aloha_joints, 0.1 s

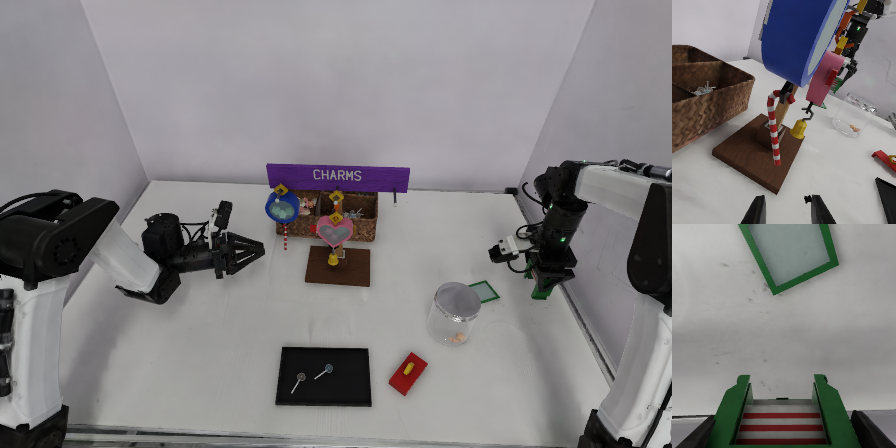R joints -5 115 90 -66 4 -90, 375 -442 84, -1 -7 -100, 100 -8 -1, 74. L joints -14 125 49 69 59 -15, 402 152 110, 29 -96 -6, -89 -29 34, 25. Camera -163 -11 691, 75 0 -67, 2 -100 2
[-0.241, 2.173, 0.859, 1.205, 1.027, -0.257, 0.27, -0.082, 2.002, 1.576, -1.149, 0.073, -1.573, 0.80]

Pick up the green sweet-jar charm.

[-0.375, 2.016, 0.677, 1.211, 0.807, -0.130, 0.39, -0.134, 1.829, 1.385, -1.140, -0.033, -1.512, 0.73]
